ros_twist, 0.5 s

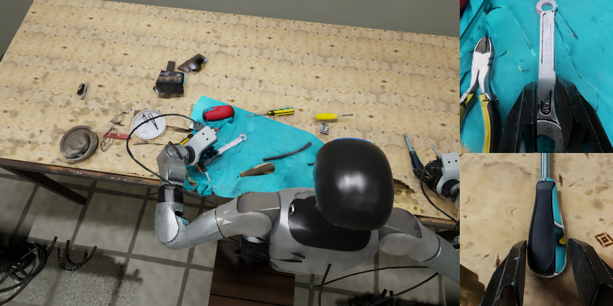R 234 -349 19, 68 22 -70, 30 -96 -2, 32. L 204 272 34, 49 -53 -69, -73 -68 0, 13. Camera -138 174 860, 38 5 -92, 14 -99 0

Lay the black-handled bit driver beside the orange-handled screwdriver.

right_twist: {linear: {x: 0.000, y: 0.001, z: 0.000}, angular: {x: 0.00, y: 0.00, z: 0.00}}
right_gripper: {position: 0.000}
left_twist: {linear: {x: 0.000, y: -0.001, z: 0.000}, angular: {x: 0.00, y: 0.00, z: 0.00}}
left_gripper: {position: 0.012}
